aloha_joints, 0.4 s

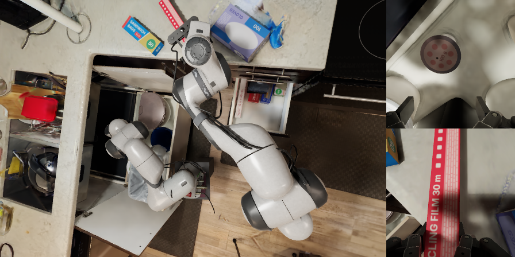R joints 18 6 11 -100 1 131 -6, 619 94 966, 37 22 -90, 53 -85 1, 44. L joints 34 75 27 -95 -35 146 40, 197 734 308, -27 -11 -96, 62 -78 -8, 88. Camera 302 -92 1775, -1 24 -97, -2 -97 -24
[0.600, 1.305, 0.467, -1.661, -0.619, 2.549, 0.691, 0.99, 0.308, 0.103, 0.184, -1.744, 0.011, 2.280, -0.098, 0.50]

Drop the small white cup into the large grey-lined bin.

[0.619, 1.337, 0.461, -1.613, -0.625, 2.542, 0.669, 1.00, 0.308, 0.103, 0.184, -1.744, 0.011, 2.280, -0.098, 0.71]
